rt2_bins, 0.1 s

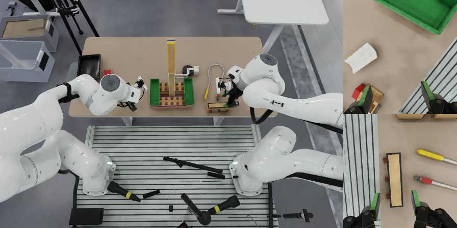R 309 -280 98, -1 26 -97, 100 5 0, 54. L 318 233 90, 29 1 -96, -80 -55 -24, 82. Camera -192 -1 1043, 41 1 -91, 0 -100 -1

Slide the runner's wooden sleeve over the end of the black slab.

0 128 128 128 128 128 128 87 130 139 126 130 133 120 0
